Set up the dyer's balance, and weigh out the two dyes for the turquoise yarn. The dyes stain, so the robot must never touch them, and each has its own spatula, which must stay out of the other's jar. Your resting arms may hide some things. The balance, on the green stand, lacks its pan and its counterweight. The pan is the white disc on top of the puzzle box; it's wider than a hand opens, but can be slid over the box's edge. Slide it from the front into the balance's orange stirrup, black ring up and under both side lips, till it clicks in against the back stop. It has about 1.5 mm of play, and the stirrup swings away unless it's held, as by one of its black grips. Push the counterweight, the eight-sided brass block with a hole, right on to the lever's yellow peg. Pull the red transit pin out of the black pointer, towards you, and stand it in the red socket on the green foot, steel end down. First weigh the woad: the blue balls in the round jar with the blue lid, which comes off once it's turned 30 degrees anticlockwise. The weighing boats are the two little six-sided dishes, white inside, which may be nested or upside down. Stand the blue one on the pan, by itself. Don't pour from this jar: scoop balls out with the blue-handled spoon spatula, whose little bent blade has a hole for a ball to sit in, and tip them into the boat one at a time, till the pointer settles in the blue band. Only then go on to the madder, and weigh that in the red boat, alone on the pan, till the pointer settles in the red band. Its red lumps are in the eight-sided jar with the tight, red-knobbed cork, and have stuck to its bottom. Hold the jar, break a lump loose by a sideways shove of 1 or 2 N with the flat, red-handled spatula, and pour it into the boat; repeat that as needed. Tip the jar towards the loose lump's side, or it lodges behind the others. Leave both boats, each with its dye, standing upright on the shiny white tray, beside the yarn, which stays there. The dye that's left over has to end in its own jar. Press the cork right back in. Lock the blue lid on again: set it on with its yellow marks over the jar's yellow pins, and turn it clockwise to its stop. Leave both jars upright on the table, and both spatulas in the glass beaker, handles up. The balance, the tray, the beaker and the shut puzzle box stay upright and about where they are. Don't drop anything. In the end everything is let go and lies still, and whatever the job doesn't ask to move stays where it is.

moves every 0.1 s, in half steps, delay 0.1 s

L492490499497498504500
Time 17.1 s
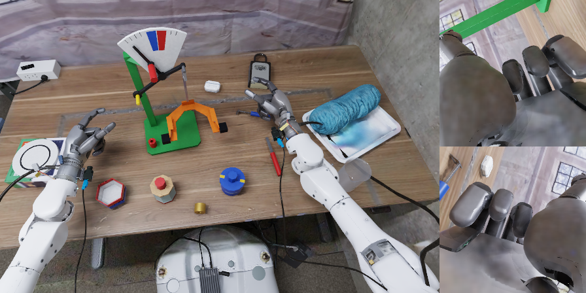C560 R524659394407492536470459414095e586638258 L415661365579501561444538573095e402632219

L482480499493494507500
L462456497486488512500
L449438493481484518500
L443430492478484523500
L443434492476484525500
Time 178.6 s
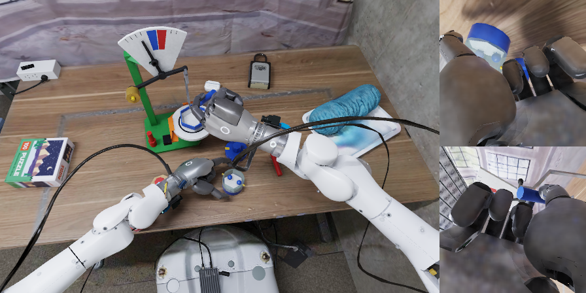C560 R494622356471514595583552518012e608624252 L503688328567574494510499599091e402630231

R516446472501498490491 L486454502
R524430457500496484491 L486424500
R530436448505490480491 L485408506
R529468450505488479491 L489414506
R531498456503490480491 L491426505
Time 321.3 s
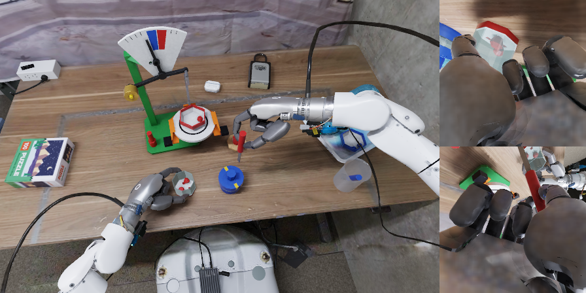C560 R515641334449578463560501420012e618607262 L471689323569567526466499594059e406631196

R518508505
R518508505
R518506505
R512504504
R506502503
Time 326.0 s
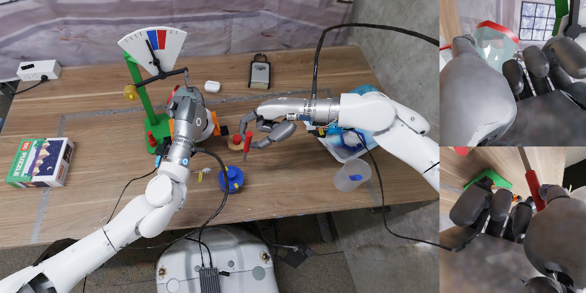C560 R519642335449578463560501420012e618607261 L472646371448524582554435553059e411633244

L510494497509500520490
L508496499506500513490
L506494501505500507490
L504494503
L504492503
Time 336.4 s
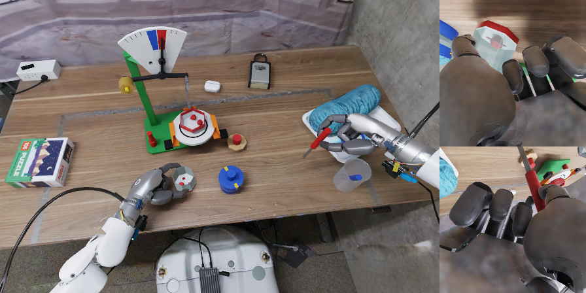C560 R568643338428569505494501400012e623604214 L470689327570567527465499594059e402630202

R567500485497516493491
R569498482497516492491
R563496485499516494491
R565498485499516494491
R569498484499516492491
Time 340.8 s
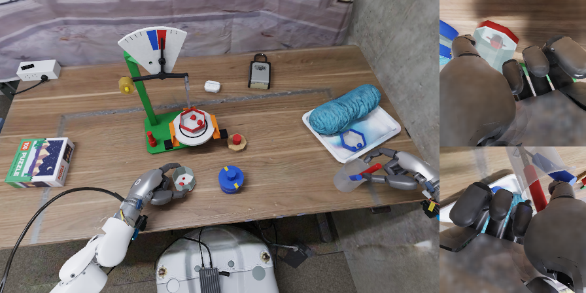C560 R606669330436574521465497406036e617611203 L470689327570567527465499594059e402630202

R500484502 L500500500500500500505
R500462502 L500500500500500500519
R500448502 L502498500500500500513
R497436504 L500496500500500500522
R493432503 L500494500500500500517
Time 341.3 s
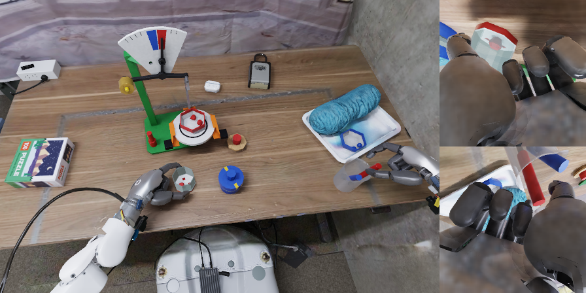C560 R606662331436574521465497406036e617609202 L470690327569567526465500594075e402630202

R470448514500496502500 L490484497500500500513
R448468525499492504500 L479476495500500500506
R446486525499490506500 L476476497
R439490528499490506500 L477474495
R437496531499490506500 L475468492
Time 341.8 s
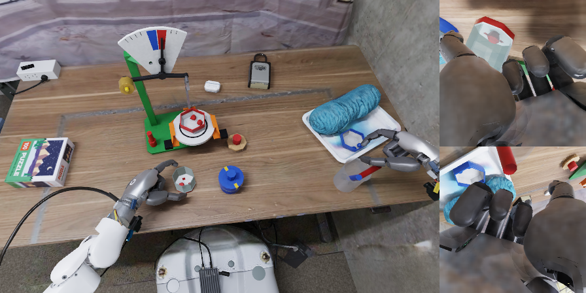C560 R597653335433572518469495405036e619606204 L467687326570567526465500594090e400627200

R428494534501488506500 L471464492
R452496521499492504500 L480474495
R452500521500492502500 L505474505499500508500
R442504526500490502500 L526470514496500514500
R427504532502486502500 L539456522496500516500
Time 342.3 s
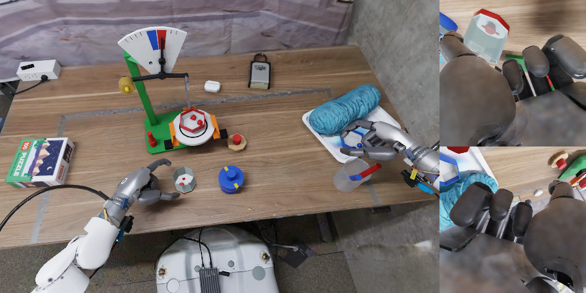C560 R584652341429569513476494403036e621608211 L464682325567570524465501594090e397624198

R453502519500492502500 L530464516499500510500
R455506520500492500500 L517474510
R444510524500490498500 L503490505
R429510528502486498500 L502494502
R455508518500490500500 L502494502
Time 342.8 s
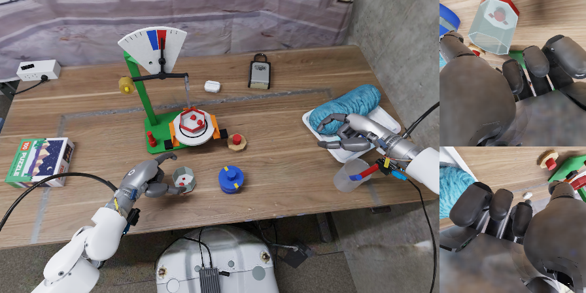C560 R570654347428569508485495401036e622610221 L468677327562575523464501593090e397625201

R455512518500490500507 L502494502
R444514524500488498507 L502494502
R429514528501486496500 L502494502
R455508520500490498500 L500496502
R457514518502490498500
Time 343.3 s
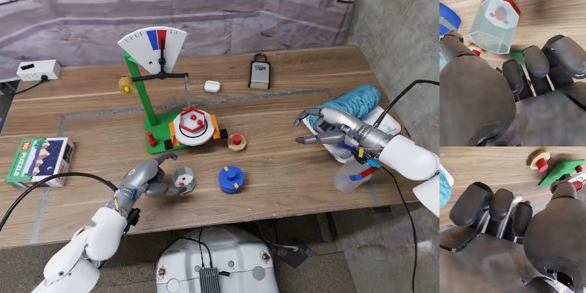C560 R556656353428570501495496400042e621611232 L468677327562575523465500594091e397625201

R448522523501488496500
R434524527501486494500
R433524529503484494500
R435530527503484492500
R438532525503484492500
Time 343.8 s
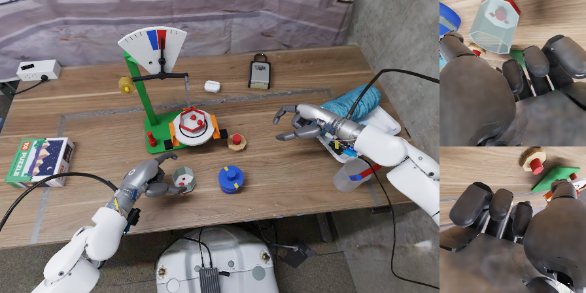C560 R543662358432573494505498400042e618615244 L468677327562575523465500594091e397625201

R440534524503484492505
R440538526503484490505
R444538524503486490500
R450532521503486490500
R461528517503488492500
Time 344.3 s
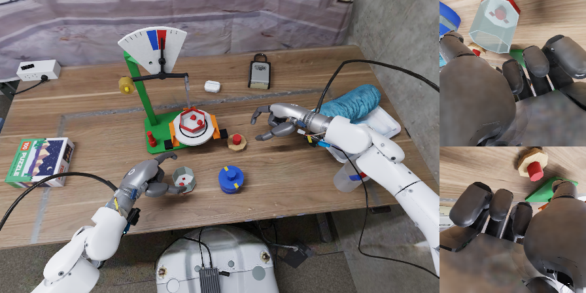C560 R529671364439578488519499402046e610621257 L468677327562575523465500594091e397625201

R469522516503492494500
R476518511503494494500
R481516507501494496500
R485512506501494496500
R493508505
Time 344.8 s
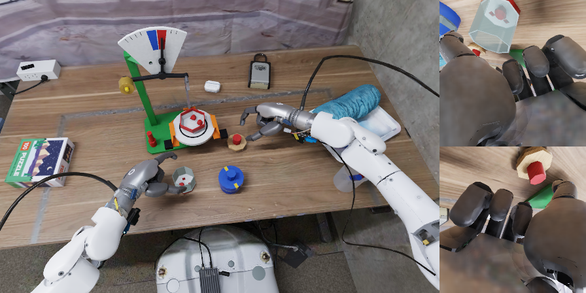C560 R522676366444581486525501403046e604624264 L468677327562575523465500594091e397625201

R493506505
R491510505500498498500
R489510505
R489510505500496498500
R493508503
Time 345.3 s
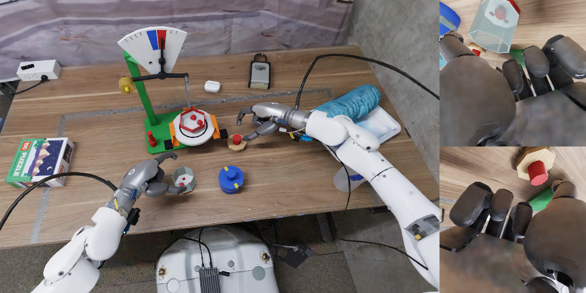C560 R520678367445582485528501404046e602624267 L468677327562575523465500594091e397625201

R498506502
hold
hold
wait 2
R496516499
R492528497500502498500
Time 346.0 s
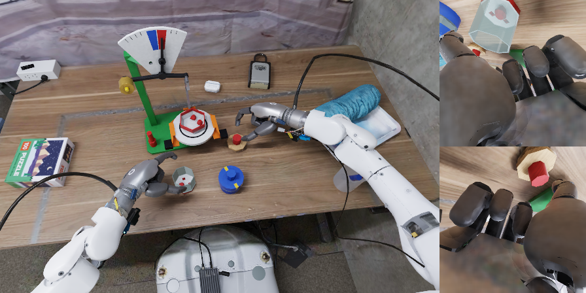C560 R519679368446583485528501404046e601624268 L468677327562575524465500594091e397625201

R494524497
R493522495
R492522497
R491522495
R492518497
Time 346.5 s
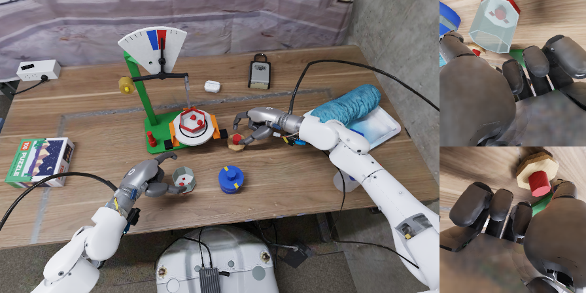C560 R517684367446583485528501404046e599626268 L468677327562575523465500594091e397625201

R494514499
R496510499
R496510499
R494510499
R494512497
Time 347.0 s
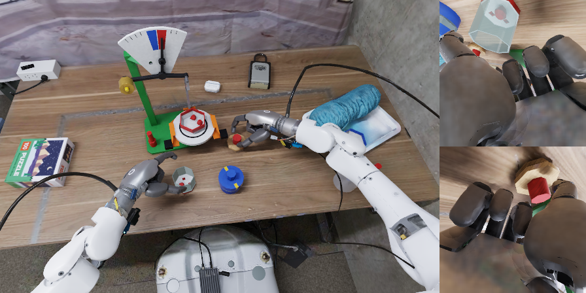C560 R516688367446583485528501404046e597627268 L468677327562575524465500594091e397625201

R496506497500502500460
R500502500500502500460
R500500498500500500479
R502500500500500500479
R502500500500500500479
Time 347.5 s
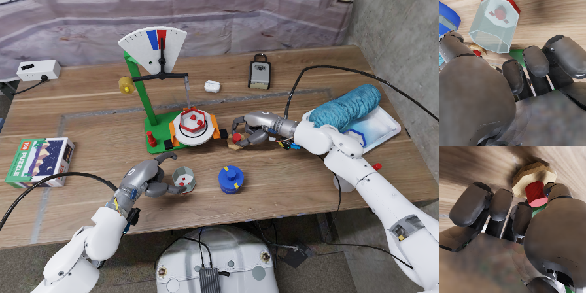C560 R515688367446583485527501404024e597628268 L468677327562575524465500594091e397625201

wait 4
R502490500
R502478500
R511452495
R520436491502500498490
R540428477503498492490
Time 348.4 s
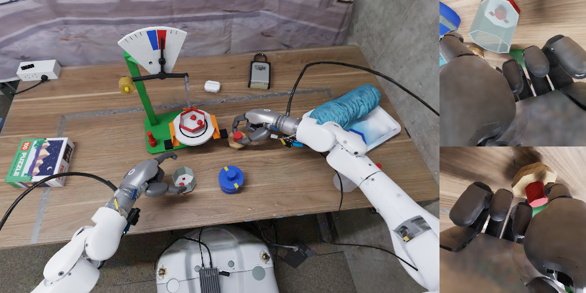C560 R516683366447583485527500404024e600626266 L468677327562575524465500594091e397625201

R553426465503496490490
R523438451506496489490
R486452439506496487490
R453468433504494488490
R446478442503494490490e514492484
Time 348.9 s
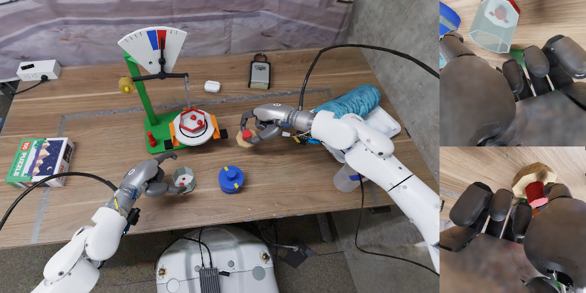C560 R520668356455588487530501405024e610620258 L468677327562575524465500594091e397625201

R443482447503496492490e507496493
R437488448503496492490
R433492448501496492490
R434492452501496494490
R431492460503496496490
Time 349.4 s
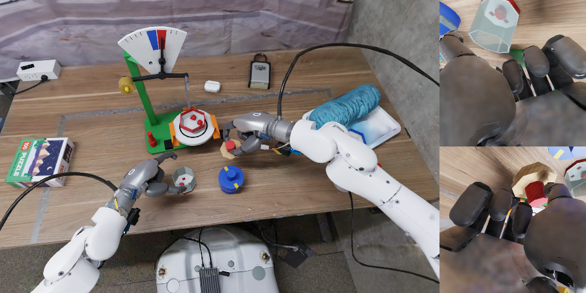C560 R507665345463592488532500405024e610621256 L468677327562575524465500594091e397625201

R428498463503496496490
R428500465
R428500467502496498490
R428502467503498496490
R428502467
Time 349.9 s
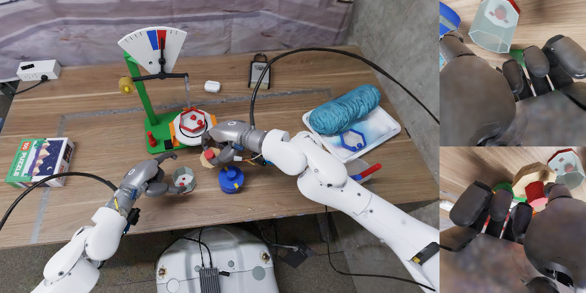C560 R492666337467594489533501406024e603627259 L468677327562575524465500594091e397625201

R436500471500496498490
R449500476
R458498482
R466500483500498498490
R472500486
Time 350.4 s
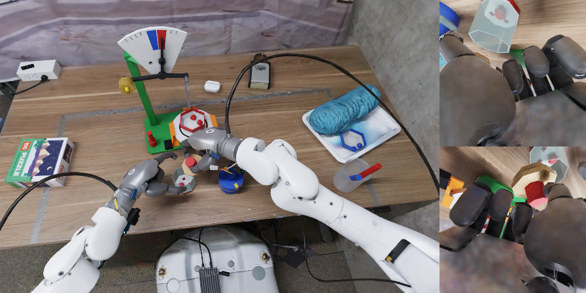C560 R479667332469594489535500406024e594632262 L468677327562575524465500594091e397625201

R475498488
R487498494
R489500494
R486500496
R483500493
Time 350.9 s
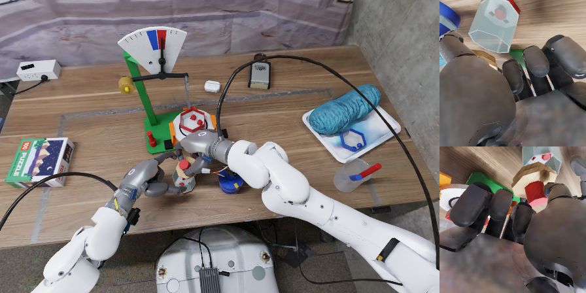C560 R475667330470595489535500406024e591634263 L468677327562575524465500594091e397625201

R485500492
R489500494
R492500497
hold
hold
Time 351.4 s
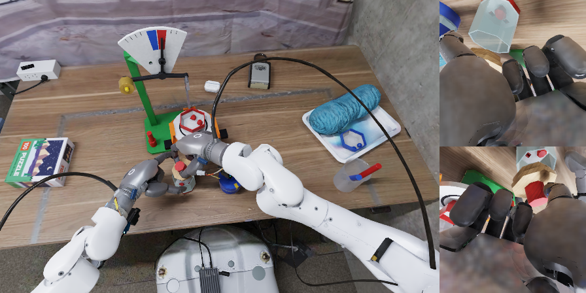C560 R473667329469595489535500406024e589635263 L468677327562575524465500594091e397625201

hold
R500502498500500498490
R500506498
R499512496500500498490
R497516495499502496490
R497514495
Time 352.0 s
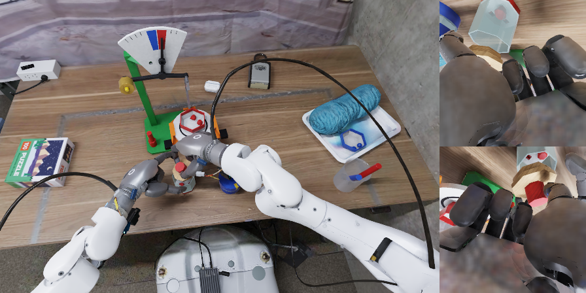C560 R473669329471595489535500406024e589635264 L468677327562575524465500594091e397625201

R497514495498500498490
R498518498498500498490
R498516498498500498490
R493508495
R490504497
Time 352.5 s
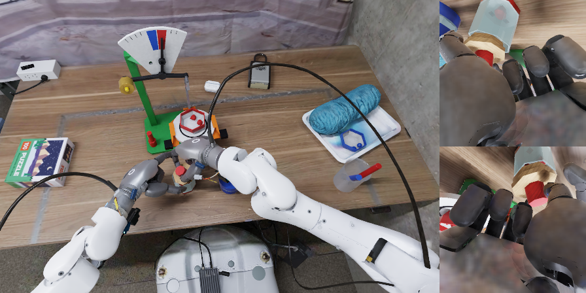C560 R472673328473596487534497406024e587636263 L468677327562575524465500594091e397625201

R490504497498500502490
R494504497497500506490
R500504498495500509490
R506506501494502513490
R510506503494502515490
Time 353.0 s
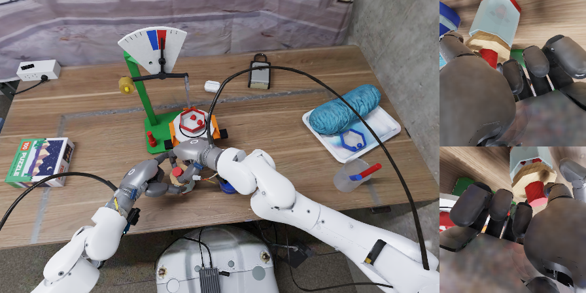C560 R470673328469594485535497406024e587636262 L468677327562575524465500594091e397625201

R510508501494500515490
R512508502494500513490
R512508502494502513490
R510506503494502515490
R510508501492500515490
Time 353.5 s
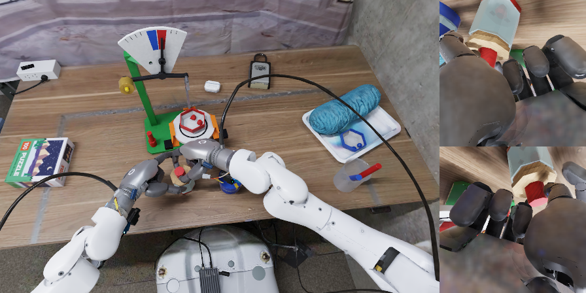C560 R472674328456588481535497406024e591636258 L468677327562575524465500594091e397625201

R510512503495500509490
R508516501
R506522501
R508526499
R508524497
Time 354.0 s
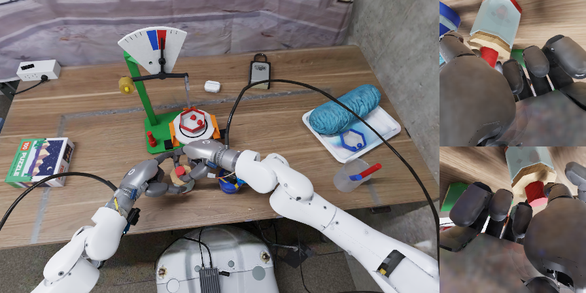C560 R472675329451585479535498407024e592636256 L468677327562575524465500594091e397625201

R505522497
R505526497
R507528495
R509530495
R511528495497502495490
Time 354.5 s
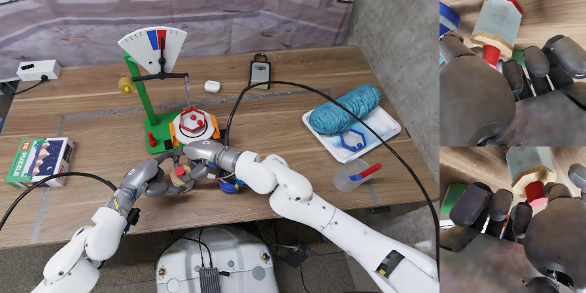C560 R471675329450584480536499407024e592636256 L468677327562575524465500594091e397625201

R511528494495502495490
R511528494495502495490
R511528494495502495490
R511528494495502495490
R511528494497502495490
R511528494497500495490
R511528494495500495490
R511528494495500495490
R511528492495502495490
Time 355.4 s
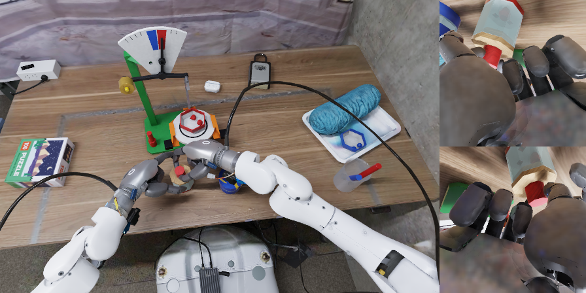C560 R471675329449584480536500407024e592636256 L468677327562575524465500594091e397625201

R511528492495502495490
R511528492495502495490
R511528492495500495514
R511528492495500495500
R511528492495502495500
R505514493498500498493
R505512495498500498492
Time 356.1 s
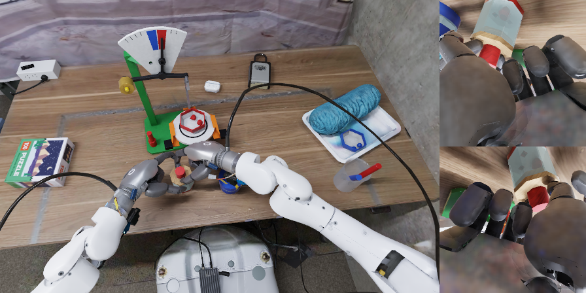C560 R472678329450584480535498406032e592636256 L468677327562575524465500594091e397625201

R505514495
R505514495
R505512495
R505512495
R505514495498500498512
R505514495498500498512
R505514495498500498506
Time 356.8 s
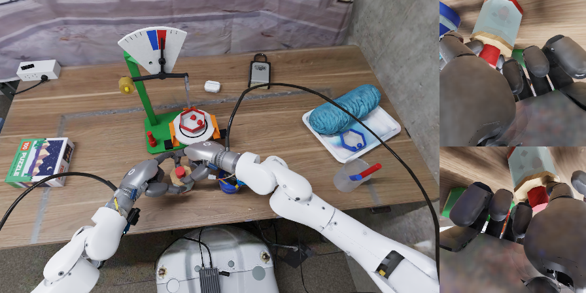C560 R472677329450584480535498406032e592636255 L468677327562575524465500594091e397625201

R507514495
R507514495
R505514495
R507510495496500497513
R509508495496500497513
R520490501496502497508
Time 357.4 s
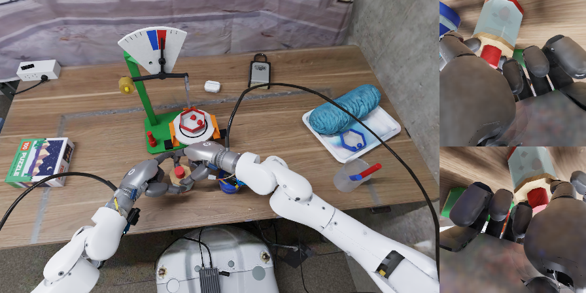C560 R472677329451584479535498407043e593636256 L468677327562575524465500594091e397625201

R529470508
R538452516503498494500
R542444518507492491500
R544450533513486482508
R544458545518482474508
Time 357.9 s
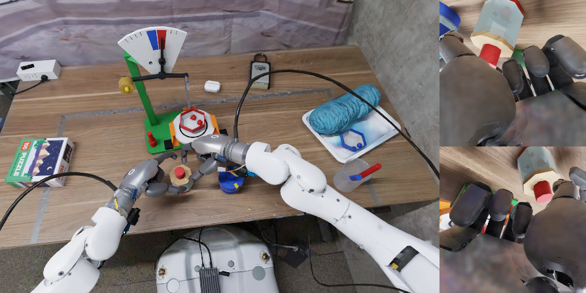C560 R480670331457588478538496408049e597632259 L468677327562575524465500594091e397625201

R533466563518482476527
R522476574513486482524
R519482579510488483512
R509486552506492489500
R505486551505494491515
